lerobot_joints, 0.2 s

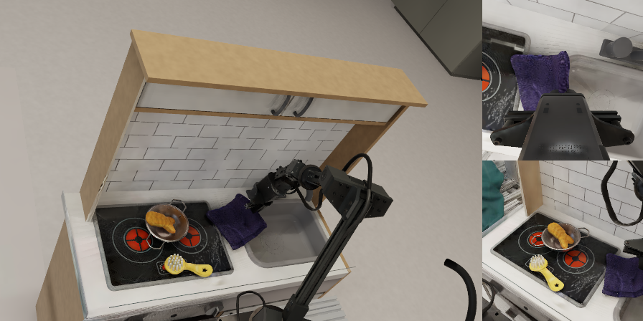R joints -26 21 24 12 37 -50, 310 -133 126, 19 3 -98, 25 -97 2, 9. Camera -204 498 912, 54 -53 -65, -33 -84 42
{"j1.pos": -26.4, "j2.pos": 21.3, "j3.pos": 23.6, "j4.pos": 12.1, "j5.pos": 36.8, "j6.pos": -50.4, "grip.pos": 15}

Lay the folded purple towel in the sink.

{"j1.pos": -32.8, "j2.pos": 22.5, "j3.pos": 24.5, "j4.pos": 15.5, "j5.pos": 33.6, "j6.pos": -56.1, "grip.pos": 0}
